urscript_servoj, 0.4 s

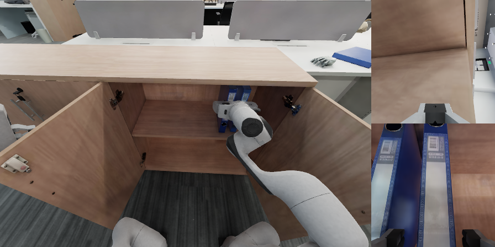R joints 31 -28 -19 -120 -48 159 -93, 540 -167 727, 95 1 -33, -1 100 0, 59. L joints -20 -39 58 -78 -36 74 23, 217 553 830, 66 -66 -37, 21 -31 93, 0. Camera -59 38 1168, 70 4 -71, 5 -100 0
servoj([0.5418, -0.4947, -0.3252, -2.0912, -0.8441, 2.7702, -1.6169]) # right
rq_move(63) # right
servoj([-0.3410, -0.6859, 1.0105, -1.3664, -0.6284, 1.2892, 0.4078]) # left
rq_move(255) # left

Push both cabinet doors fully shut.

servoj([0.4881, -0.6975, -0.1961, -2.2191, -0.8877, 2.5986, -1.5105]) # right
rq_move(194) # right
